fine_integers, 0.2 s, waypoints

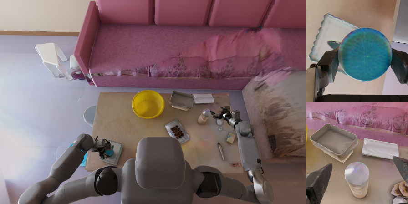R 543 -451 311, 75 31 -58, 40 -92 3, 88. L 227 337 192, 4 -31 -95, -99 -14 0, 63. Camera -83 28 1523, 49 0 -87, 2 -100 1
54337,-45139,31084,-26012,-5586,-13403,8820,22680,33745,19240,21983,-19071,3476,6303

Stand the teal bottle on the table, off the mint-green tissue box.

54337,-45139,31084,-26012,-5586,-13403,8820,24002,33656,20453,21993,-19111,3473,4521
